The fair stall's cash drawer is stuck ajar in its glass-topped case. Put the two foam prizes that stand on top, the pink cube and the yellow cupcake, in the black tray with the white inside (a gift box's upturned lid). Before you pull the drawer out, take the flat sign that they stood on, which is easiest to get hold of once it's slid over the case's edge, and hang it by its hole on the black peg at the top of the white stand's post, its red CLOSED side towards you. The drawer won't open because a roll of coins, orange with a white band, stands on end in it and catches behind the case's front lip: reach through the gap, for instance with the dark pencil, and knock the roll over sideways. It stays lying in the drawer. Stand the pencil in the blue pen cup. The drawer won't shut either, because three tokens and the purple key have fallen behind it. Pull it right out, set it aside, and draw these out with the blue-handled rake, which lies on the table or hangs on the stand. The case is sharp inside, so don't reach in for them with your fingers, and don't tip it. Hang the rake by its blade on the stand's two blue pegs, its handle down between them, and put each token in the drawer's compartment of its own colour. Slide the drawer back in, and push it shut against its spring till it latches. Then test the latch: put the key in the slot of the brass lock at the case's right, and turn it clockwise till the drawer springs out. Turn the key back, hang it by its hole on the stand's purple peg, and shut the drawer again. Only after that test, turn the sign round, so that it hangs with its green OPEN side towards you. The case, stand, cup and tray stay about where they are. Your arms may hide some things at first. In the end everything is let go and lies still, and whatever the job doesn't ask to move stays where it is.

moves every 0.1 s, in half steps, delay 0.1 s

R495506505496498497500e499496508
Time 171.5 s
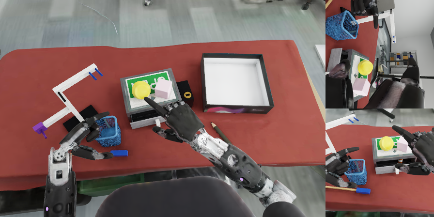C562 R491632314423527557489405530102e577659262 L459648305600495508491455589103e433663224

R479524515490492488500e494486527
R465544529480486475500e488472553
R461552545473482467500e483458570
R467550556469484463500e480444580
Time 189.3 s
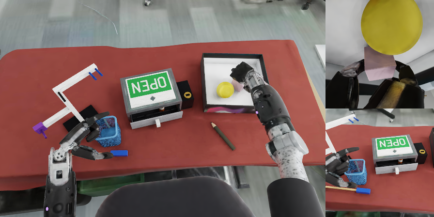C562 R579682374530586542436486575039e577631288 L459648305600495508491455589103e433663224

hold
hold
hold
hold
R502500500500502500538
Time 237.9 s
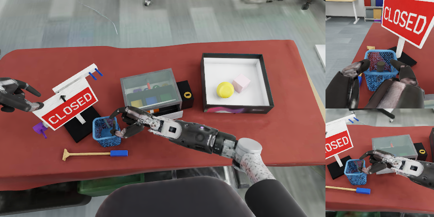C562 R458662319407534485484498599040e557643287 L415625322561575524449514585029e390589237

R564474506528492476500e559490499
R556478507523496479500e551490498
R524488502509498493500e523496497
R506498499
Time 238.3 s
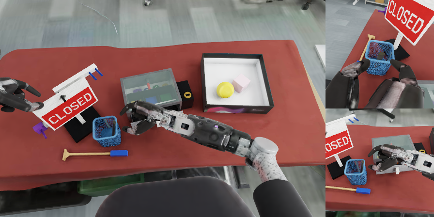C562 R467658320413548488478485596040e565641287 L415625322561575524449514585029e390589237

hold
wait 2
R502502498500500498500e502500500
R508510499505500493500e505504497
R514520500510500485500e507508493
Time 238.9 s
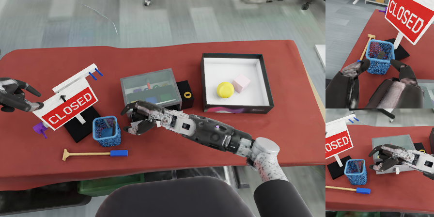C562 R468658320414549488478484596040e565641286 L415625322561575524449514585029e390589237

R522528501513500480500e512510490
R530532505516502476500e514514486
R537536508518506472500e517516484
R543538513519508469500e519516483
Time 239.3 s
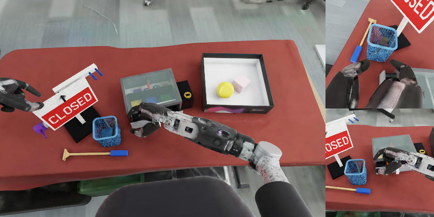C562 R473664320423564496475477594041e568644284 L415625322561575524449514585029e390589237

R548536516519510469500e519516481
R552532520519514470500e519516481
R552528520519516470500e517514480
R550522520518516474500e517514480
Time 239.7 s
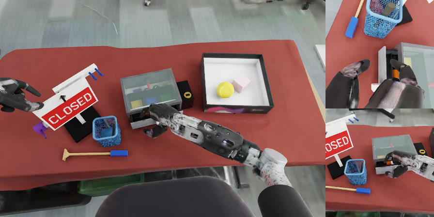C562 R484672324440579512477469592041e571647280 L415625322561575524449514585029e390589237

R548516519516516478500e515512482
R542512517511514481500e512508486
R530508513508512487500e510506489
R517504507505508493500e505504493
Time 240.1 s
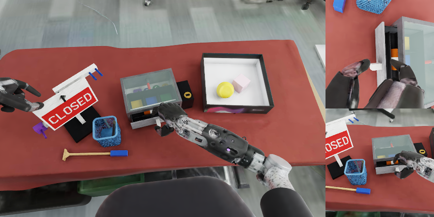C562 R493675328456586526481462591041e574649277 L415625322561575524449514585029e390589237

R506502501e503502496
R502500500
hold
hold
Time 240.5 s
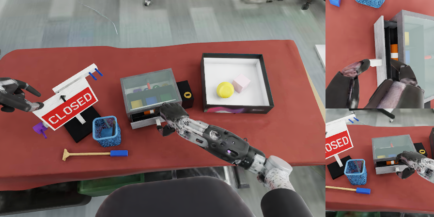C562 R494675328458586528482461591041e575650276 L415625322561575524449514585029e390589237

hold
R502512502e498504498
R502536502e493512491
R500542500e492514489
R500524498e495508495
R498506500
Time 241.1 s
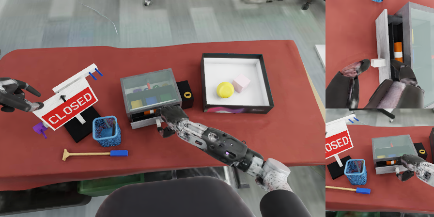C562 R495681329458586529483461591041e574651275 L415625322561575524449514585029e390589237

hold
hold
hold
R498502500502498500460
R498500500502498500460
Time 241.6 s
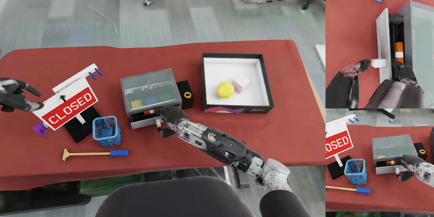C562 R495681329458586529483461591035e574651275 L415625322561575524449514585029e390589237

R500500498500500500475
R500500498500500500475
R500500498500500500475
hold
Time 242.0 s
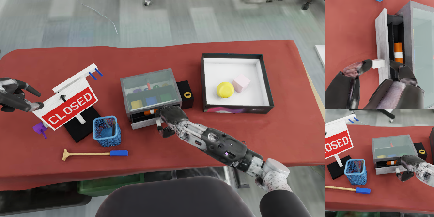C562 R494681329458586529483461590031e574652274 L415625322561575524449514585029e390589237

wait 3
R502502490e505500497
R510502463e521504483
R519504428500500498490e539508468
R523502404e549506457
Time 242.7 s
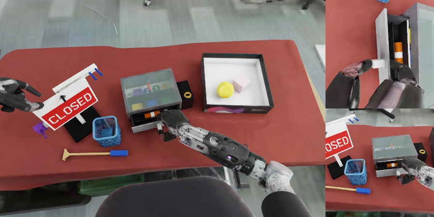C562 R496682323458586529483461590031e577652272 L415625322561575524449514585029e390589237

R524496396e549504455
R522490408498502502490e543500460
R513490441e528500474
R505496479e510500489
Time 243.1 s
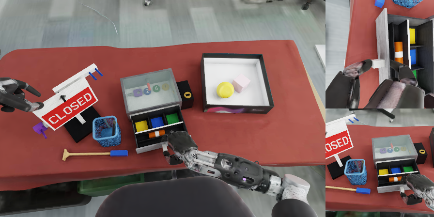C562 R500681304459587528483462591031e586653264 L415625322561575524449514585030e390589237

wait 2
R501498504
R501498504
hold
R510496502500502502490e507500491
R533488499497502506490e525500471
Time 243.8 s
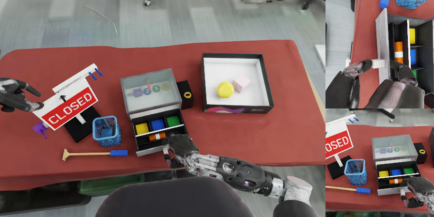C562 R501681302459586529483462591031e588653262 L415625322561575524449514585030e390589237

R559478495495504507490e545494446
R584470491495506505490e558486428
R597464485e563476419
R598462481503500496490e559466418
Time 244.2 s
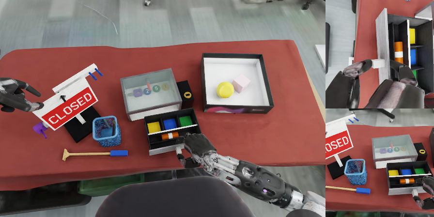C562 R515675301456585527487464592031e596651251 L415625322561575524449514585030e390589237

R588462477505498491490e550462427
R566468478503496490490e537464445
R539480484501496494490e523476467
R515492494e508490487
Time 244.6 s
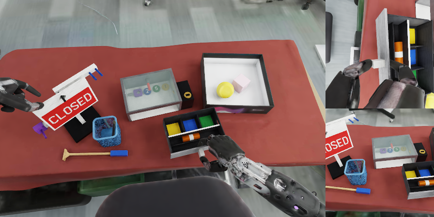C562 R531668297460587529483462591031e606644238 L415625322561575524449514585030e390589237

R504498499
hold
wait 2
R506502503e499502494
R523510512502504500490e495508477
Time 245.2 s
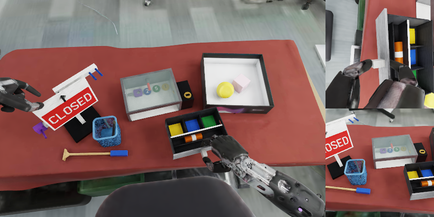C562 R532668296460587529483462591031e607643235 L415625322561575524449514585030e390589237

R548524519502508502490e493512456
R572536521500512502490e489514438
R593546514498516500490e485512429
R605550504498516500490e483506425
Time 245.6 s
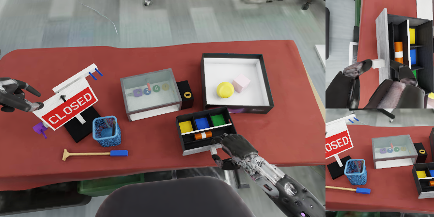C562 R543673300460586532488461591031e605645227 L415625322561575524449514585030e390589237

R604548492496516497490e482502431
R589538485496514497490e484498443
R559524487496508497490e489498464
R525510494e494500485
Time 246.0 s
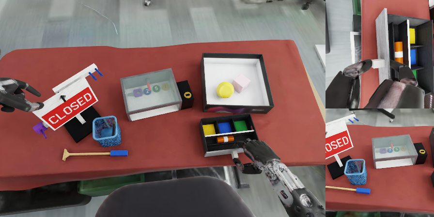C562 R562681298465587533496463593031e602645214 L415625322561575524449514585030e390589237

R504502499
hold
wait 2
R500502500500502500519
R500502500500502500519
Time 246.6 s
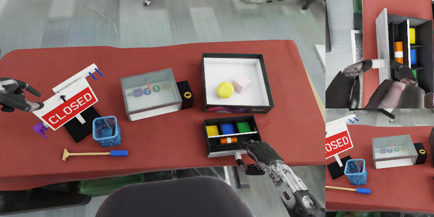C562 R564682298465588533496463593031e601645213 L415625322561575524449514585030e390589237

R500500498500500500515
R500500498500500500506
hold
hold
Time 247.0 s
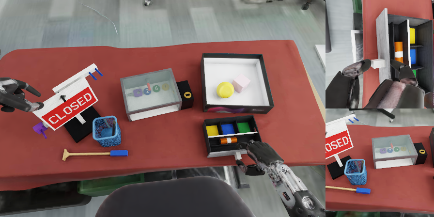C562 R564682298465588533497463593037e601645212 L415625322561575524449514585030e390589237

hold
R500492500
R500484500
R502480500
R502480500
R500480500
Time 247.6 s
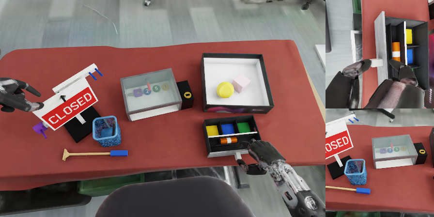C562 R564679298465588534497463593037e602645212 L415625322561575524449514585030e390589237

R500480500
R500490500
hold
hold
